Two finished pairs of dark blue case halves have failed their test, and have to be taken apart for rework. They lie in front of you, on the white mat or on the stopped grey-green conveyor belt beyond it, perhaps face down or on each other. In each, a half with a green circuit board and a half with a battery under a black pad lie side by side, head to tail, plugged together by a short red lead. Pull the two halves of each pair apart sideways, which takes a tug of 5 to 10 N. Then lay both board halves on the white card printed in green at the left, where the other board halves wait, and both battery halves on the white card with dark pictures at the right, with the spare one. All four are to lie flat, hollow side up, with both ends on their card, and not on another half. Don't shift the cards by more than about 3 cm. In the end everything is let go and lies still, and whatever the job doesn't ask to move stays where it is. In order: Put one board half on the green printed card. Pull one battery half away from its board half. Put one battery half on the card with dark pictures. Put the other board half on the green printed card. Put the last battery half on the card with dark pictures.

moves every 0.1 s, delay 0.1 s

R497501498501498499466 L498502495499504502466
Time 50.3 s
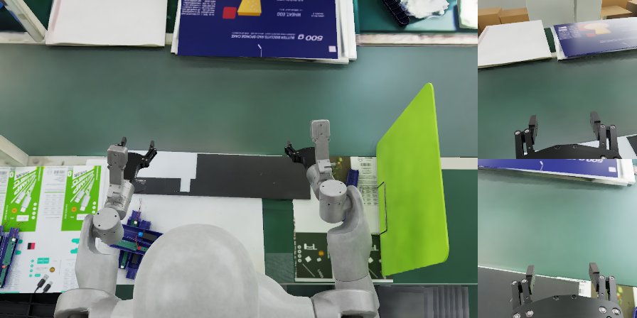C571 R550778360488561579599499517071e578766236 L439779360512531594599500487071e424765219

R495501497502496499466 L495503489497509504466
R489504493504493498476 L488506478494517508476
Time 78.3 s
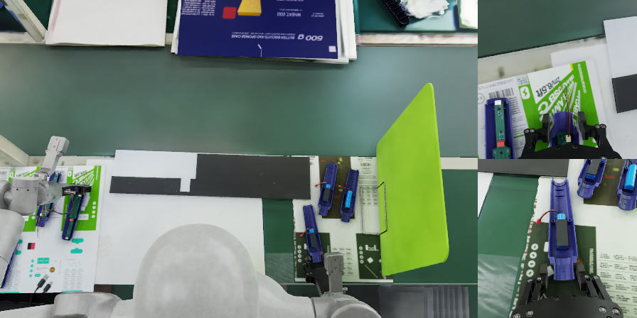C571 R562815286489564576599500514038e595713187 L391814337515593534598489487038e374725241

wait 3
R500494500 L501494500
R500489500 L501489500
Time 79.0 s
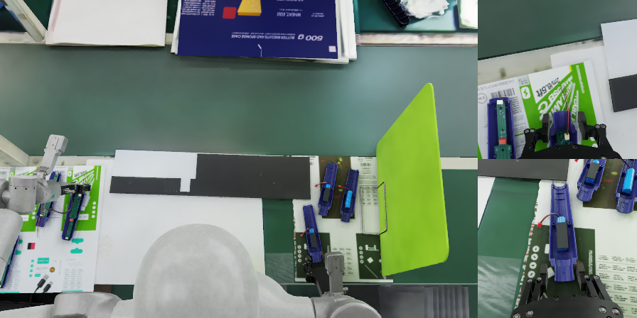C571 R562812286489564576599500514038e595711187 L391811337516593534598488487038e373723241

R500474498 L499473500
R500483497 L499482500e494477502
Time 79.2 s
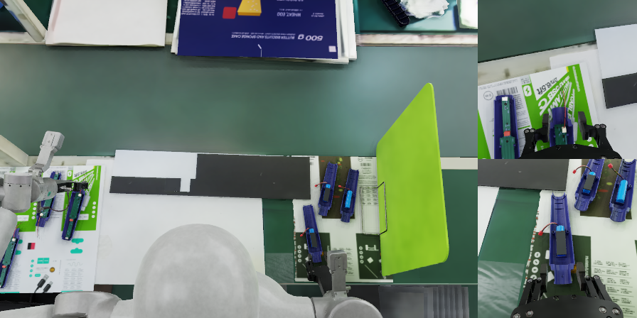C571 R562806286489564576599500514038e596706186 L391805338516593535598488487038e372719241

R500492498 L500492499e496484502
R499497499e496497497 L498497500
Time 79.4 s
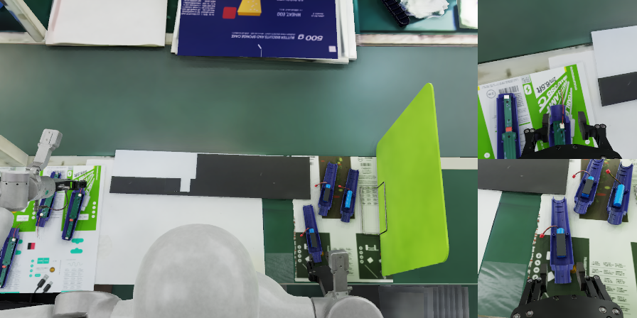C571 R562803286489564576599500514038e596703186 L391802337516593534598488487038e371715241

Re496500497
hold
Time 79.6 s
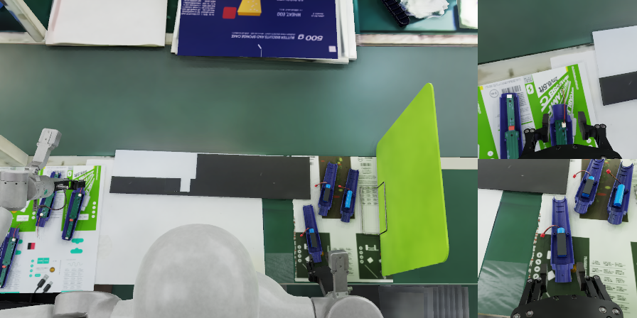C571 R562803285489565576599500514038e596703186 L390802337515593534599489487038e371714241

hold
hold
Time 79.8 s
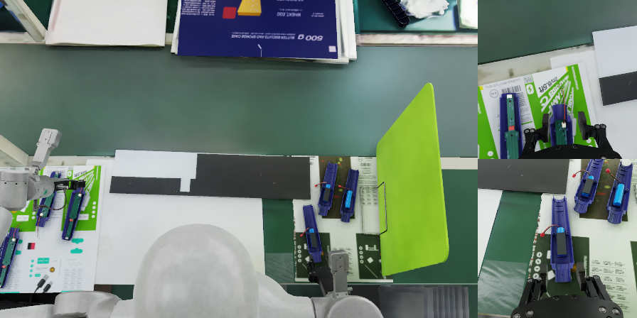C571 R562803285489565576599500514038e595703185 L391802337515593534599489487038e371714241

hold
hold
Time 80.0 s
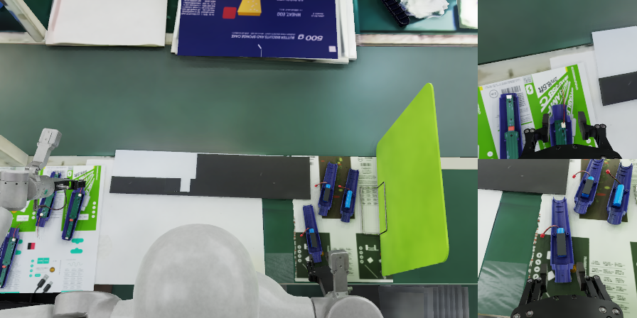C571 R562803286489565576599500514038e595703185 L391802337515593534598489487038e371714241

hold
hold
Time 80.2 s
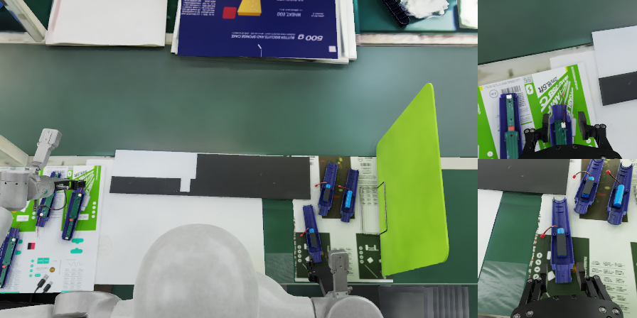C571 R562803286489565576599500514038e595703185 L391802337515593534598489487038e371714241

hold
hold
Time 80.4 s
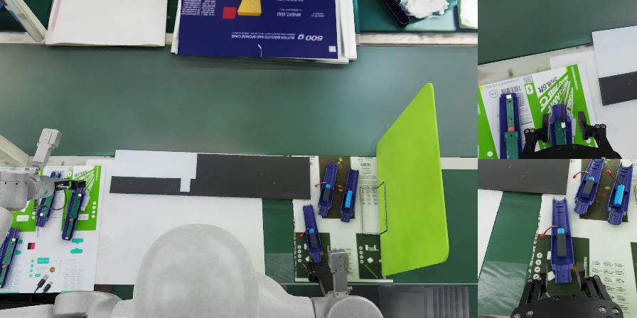C571 R562803286489565576599500514038e595703185 L391802337515593534598489487038e371714241

hold
hold
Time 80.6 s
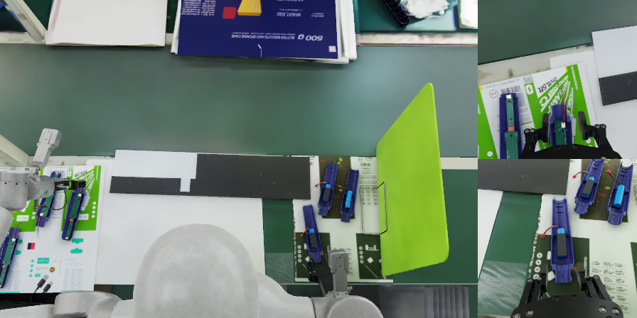C571 R562803286489564576599500514038e595703185 L391802337515593534598489487038e371714241

hold
hold
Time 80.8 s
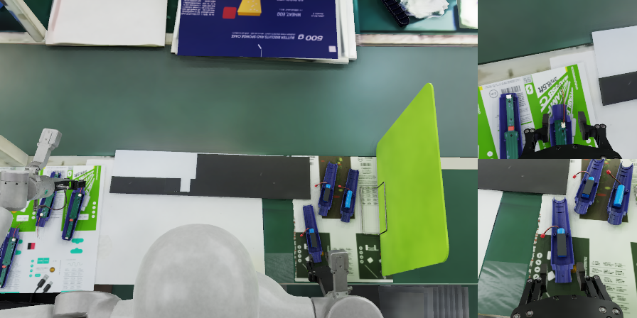C571 R562803286489564576599500514038e595703185 L391802337515593534598489487038e371714241

done
